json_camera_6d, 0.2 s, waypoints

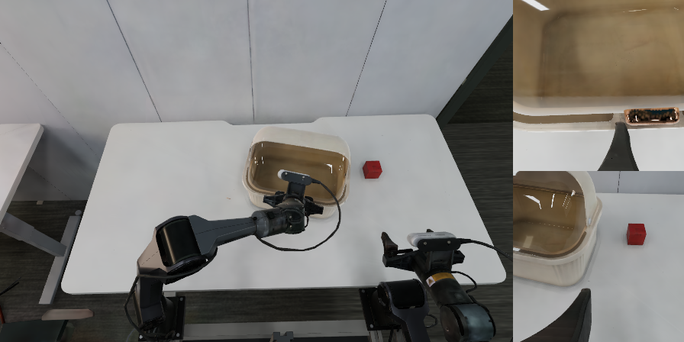R 361 157 697, -1 -46 89, 100 -6 -3, 99. L 110 86 877, 13 -9 99, 98 18 -11, 55. Camera 959, -2 -53 -85
{"right": {"position": [0.361, 0.157, 0.697], "rotation": [-0.067, -0.886, -0.459, 0.998, -0.063, -0.026], "gripper": 0.099}, "left": {"position": [0.110, 0.086, 0.877], "rotation": [0.172, -0.979, -0.110, 0.976, 0.184, -0.113], "gripper": 0.055}}

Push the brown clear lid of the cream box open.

{"right": {"position": [0.361, 0.157, 0.697], "rotation": [-0.068, -0.886, -0.459, 0.998, -0.063, -0.026], "gripper": 0.099}, "left": {"position": [0.110, 0.087, 0.896], "rotation": [0.161, -0.981, -0.108, 0.979, 0.173, -0.108], "gripper": 0.054}}
